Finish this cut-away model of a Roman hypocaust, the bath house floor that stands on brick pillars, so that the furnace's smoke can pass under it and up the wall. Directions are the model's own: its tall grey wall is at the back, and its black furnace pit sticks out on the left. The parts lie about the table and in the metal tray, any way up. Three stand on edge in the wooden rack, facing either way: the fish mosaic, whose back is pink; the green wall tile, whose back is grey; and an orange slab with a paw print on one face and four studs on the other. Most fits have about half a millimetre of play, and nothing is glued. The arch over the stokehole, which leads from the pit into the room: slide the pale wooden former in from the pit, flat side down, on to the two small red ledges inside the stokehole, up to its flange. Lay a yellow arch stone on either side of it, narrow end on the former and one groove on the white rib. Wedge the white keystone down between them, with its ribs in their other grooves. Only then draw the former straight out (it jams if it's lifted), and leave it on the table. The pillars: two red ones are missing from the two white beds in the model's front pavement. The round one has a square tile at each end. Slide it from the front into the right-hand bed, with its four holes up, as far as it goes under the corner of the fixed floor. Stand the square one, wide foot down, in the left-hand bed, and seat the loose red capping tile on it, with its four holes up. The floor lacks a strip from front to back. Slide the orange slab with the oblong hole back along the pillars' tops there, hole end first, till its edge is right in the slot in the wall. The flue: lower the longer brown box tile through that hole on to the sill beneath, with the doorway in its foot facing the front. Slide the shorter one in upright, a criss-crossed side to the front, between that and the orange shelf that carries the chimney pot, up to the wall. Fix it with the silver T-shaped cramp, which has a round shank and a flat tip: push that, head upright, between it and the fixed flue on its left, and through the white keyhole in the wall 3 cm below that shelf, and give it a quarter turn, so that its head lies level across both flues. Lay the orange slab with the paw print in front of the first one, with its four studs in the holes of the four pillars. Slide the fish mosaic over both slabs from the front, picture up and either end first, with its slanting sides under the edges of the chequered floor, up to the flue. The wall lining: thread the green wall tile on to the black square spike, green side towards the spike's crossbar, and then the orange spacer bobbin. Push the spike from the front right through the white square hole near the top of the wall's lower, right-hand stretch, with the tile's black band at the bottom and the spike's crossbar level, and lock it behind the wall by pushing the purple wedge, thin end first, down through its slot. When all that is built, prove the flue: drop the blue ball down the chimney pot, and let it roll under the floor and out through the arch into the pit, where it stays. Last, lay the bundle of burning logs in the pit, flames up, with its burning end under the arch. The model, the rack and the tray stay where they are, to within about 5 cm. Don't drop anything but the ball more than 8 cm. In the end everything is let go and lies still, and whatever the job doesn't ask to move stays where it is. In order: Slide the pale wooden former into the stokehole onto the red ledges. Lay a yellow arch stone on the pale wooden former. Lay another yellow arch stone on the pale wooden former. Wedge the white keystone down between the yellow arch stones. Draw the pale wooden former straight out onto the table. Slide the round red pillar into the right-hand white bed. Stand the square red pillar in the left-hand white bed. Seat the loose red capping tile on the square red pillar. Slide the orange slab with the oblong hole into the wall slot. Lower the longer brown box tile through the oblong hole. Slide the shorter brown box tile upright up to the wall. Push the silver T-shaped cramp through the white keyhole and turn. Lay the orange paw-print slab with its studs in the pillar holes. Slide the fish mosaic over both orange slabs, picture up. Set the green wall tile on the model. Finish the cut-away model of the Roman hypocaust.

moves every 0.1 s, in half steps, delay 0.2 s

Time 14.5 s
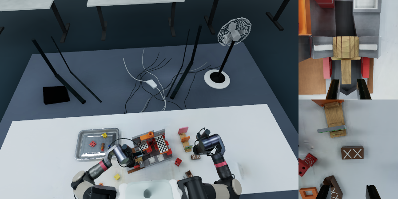C555 R587813356495600506600504508048e605767291 L465830347525597508534499406024e401774300

L476414496
L486448501
L496482504e491484509
Le496492506
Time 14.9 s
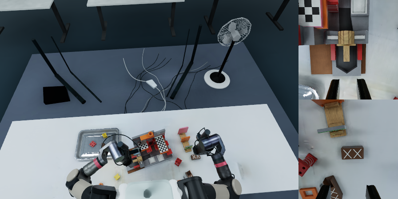C555 R587813356495600506600504508048e605767291 L461815346525596509534500406024e396769302

hold
hold
hold
L499502512502494500500e502502502
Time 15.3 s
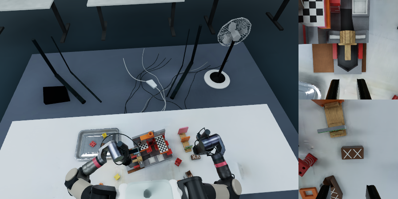C555 R587813356495600506600504508048e605767291 L461815346525596509534500406024e395768303

L493504544506478498500e508506503
L480508587510454495500e514512503
L463510624517434491500e520516505
L442514644521420491500e526520506
L417520651521410489500e532524506
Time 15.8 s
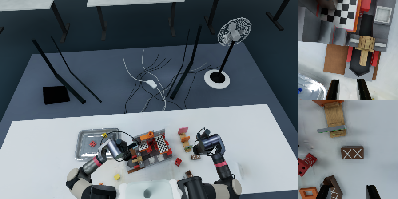C555 R587813356495600506600504508048e605767291 L457816362523594524561505421024e398770303

L396526643521404487500e536526505
L377532626521404487500e536526505
L367542597519408489500e536524503
L365550569517416493500e536524503
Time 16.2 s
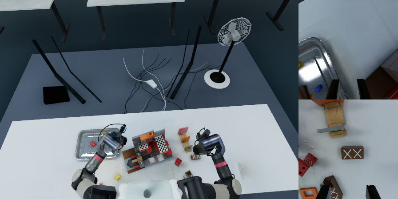C555 R587813356495600506600504508048e605767291 L436821392505587549597507478024e404774304

L375556541514426495500e534522500
L392558519512436495500e532518500
L414554502508450497500e526514500
L438546492504464498500e520510499
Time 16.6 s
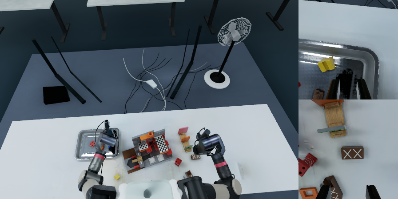C555 R587813356495600506600504508048e605767291 L410831402479581554594502534024e411778305

L465528492502480500500e512506499
L486512497502492500500e504504498
L496504500
hold
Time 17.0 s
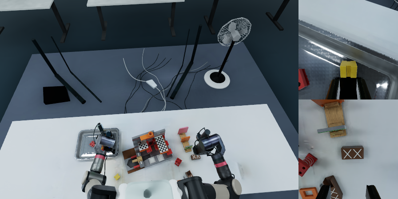C555 R587813356495600506600504508048e605767291 L402837401471580552587500549024e414780305

hold
hold
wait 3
L500506504500502500524
L497514508500502500524
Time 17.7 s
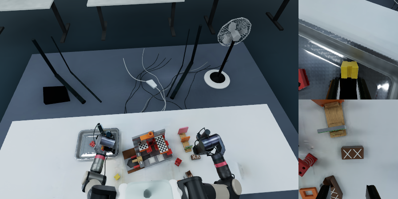C555 R587813356495600506600504508048e605767291 L402837401470580552587500550024e414780305

L497516510500502500514
L499512510
L499512512
L499514512500504500500
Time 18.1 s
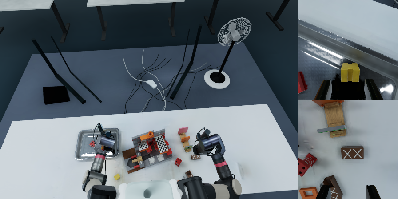C555 R587813356495600506600504508048e605767291 L401840403471580552587500549047e415780306

L497514512
L497512510
L499512512
L499514512500504500500
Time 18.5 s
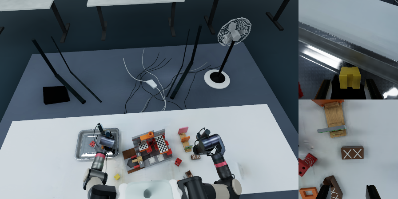C555 R587813356495600506600504508048e605767291 L400844405471580553588500548047e416779308

L497512512
L497512512
L499506508500502500460
L502500504500502500460
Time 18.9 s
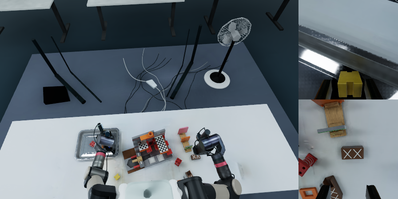C555 R587813356495600506600504508048e605767291 L399847407472580553589500546047e417777311

L502498502500500500466
L500498502500500500469
L500498502500500500469
L500498500500500500469
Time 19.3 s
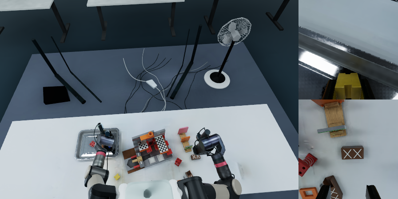C555 R587813356495600506600504508048e605767291 L399847407472580553589500546032e418777312

L500490500
L500482500
L498480500
L498480500
L498480500
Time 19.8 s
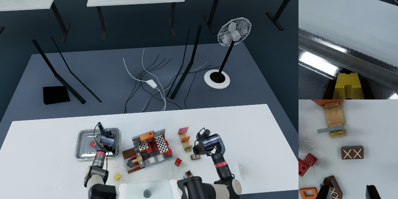C555 R587813356495600506600504508048e605767291 L400844407472580553589500546032e417777311

L498480500
L496480500
L498484500
L498492500
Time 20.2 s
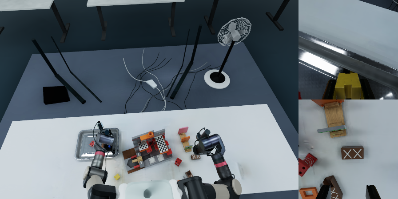C555 R587813356495600506600504508048e605767291 L400840407472580553589500546032e415777310

hold
hold
hold
hold
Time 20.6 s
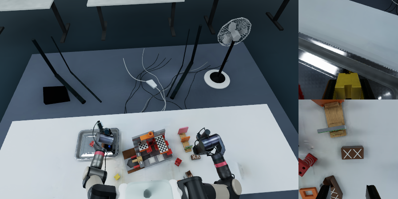C555 R587813356495600506600504508048e605767291 L400839407472580553589500546032e414777310

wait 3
L500470498
L500440498
L498454504
L498488502
hold
hold
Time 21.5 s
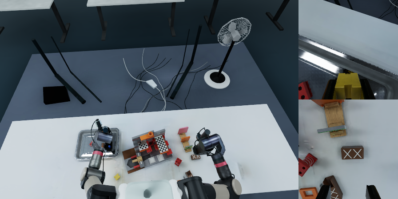C555 R587813356495600506600504508048e605767291 L399831407472580553589500546032e412776309

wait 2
L502500502e500500500
L501494508504502500490e498498500
L505486520510504501490e496498500
L504478528516506501490e492498497
L506472532520508501490e488496495
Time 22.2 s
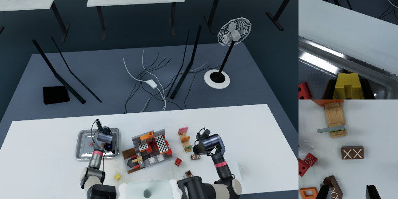C555 R587813356495600506600504508048e605767291 L400831409473578556589499545032e412776309

L505466538524510502490e486496493
L511460541528512502490e484496493
L519454541530514500490e482494493
L527450542532518500490e480494493
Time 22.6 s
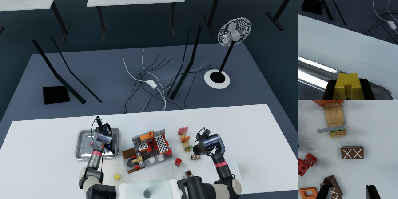C555 R587813356495600506600504508048e605767291 L401824417477567570592492538032e410775308

L535446539534522498490e481492491
L544444533534526496490e479492490
L552442526534528494490e477490490
L561442516533532492490e477490488
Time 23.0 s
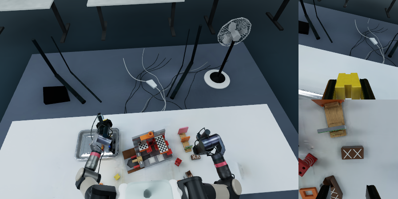C555 R587813356495600506600504508048e605767291 L409813425491548587596483520032e406774306

L570444503531534492490e477490488
L577446491531536488490e475488488
L584450478527542488490e475488488
L585454464523544488490e475486488
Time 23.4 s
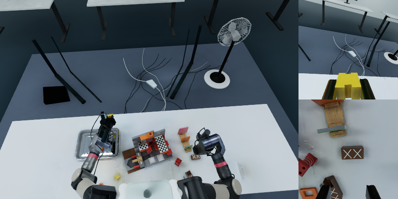C555 R587813356495600506600504508048e605767291 L423800427516525596596473491032e401772304

L586456452521544483490e477488486
L587464438519546483490e479488486
L579470425515546483490e479486486
L574472415511548483490e477486486
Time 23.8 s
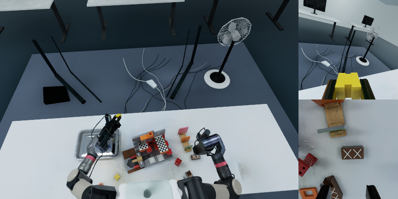C555 R587813356495600506600504508048e605767291 L442790417548506587584467456032e396769302

L567476406507548482490e479486486
L559480400503546482490e479484486
L549484397501546484490e481484487
L539484396499544484490e483486489
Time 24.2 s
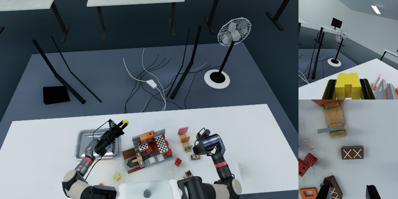C555 R587813356495600506600504508048e605767291 L456785398575492566559461429032e392766299

L529486398499540484490e483486489
L523488401497538486490e485486489
L514488409495536488490e487488491
L508488416495532488490e489488491
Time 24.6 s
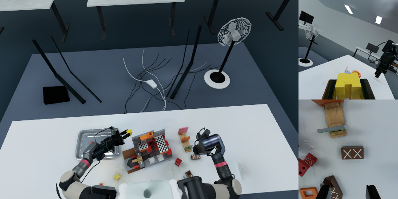C555 R587813356495600506600504508048e605767291 L463781377590482541530455416032e388763297

L503490426495528490490e490490493
L502492438495524492490e492492493
L499494450496518494490e494492496
L499496464496514496490e494494496
